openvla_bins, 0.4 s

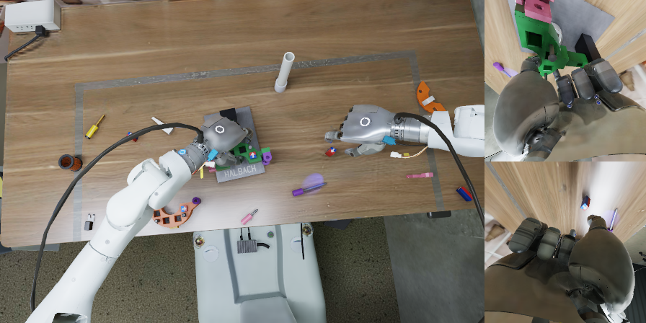R 253 -42 791, -4 14 99, 81 59 -5, 37, tips -56 -138 236, -56 -184 236, -27 -142 136, -6 -143 132, 16 -145 128. L 2 -30 816, 25 22 94, 32 -94 14, 32, tips -48 149 226, -49 191 228, -21 153 128, -1 156 123, 20 157 118. Camera 888, 0 -16 -99

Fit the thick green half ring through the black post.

128 128 128 128 128 128 97 128 128 128 128 128 128 128 128 128 128 128 128 128 128 128 128 124 128 128 128 128 51 128 128 128 128 128 128 128 128 128 128 128 128 128 128 128
